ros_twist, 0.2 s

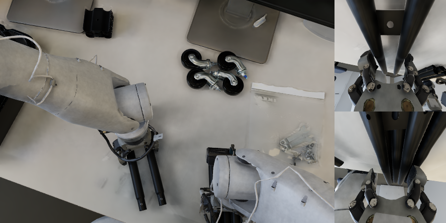R 292 -102 44, -18 -7 -98, 39 -92 -1, 92. L 335 147 23, -14 -12 -98, 66 -75 0, 78. Camera 221 12 898, 27 13 -96, 44 -90 0

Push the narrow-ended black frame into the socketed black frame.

right_twist: {linear: {x: 0.024, y: -0.032, z: 0.052}, angular: {x: 0.33, y: -0.03, z: 0.04}}
right_gripper: {position: 0.091}
left_twist: {linear: {x: 0.000, y: 0.000, z: 0.000}, angular: {x: 0.00, y: 0.00, z: 0.00}}
left_gripper: {position: 0.037}
